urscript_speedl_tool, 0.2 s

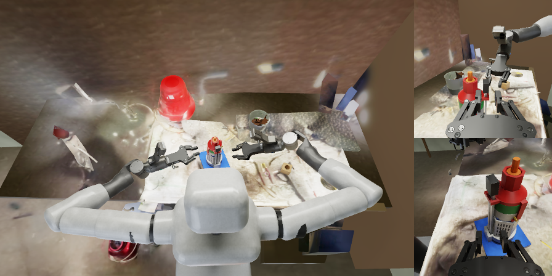R 126 945 488, -91 42 1, 1 0 100, 29. L -54 869 460, 95 -9 31, 31 1 -95, 22. Camera 1135, -1 86 52, 100 1 0

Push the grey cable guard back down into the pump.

halt
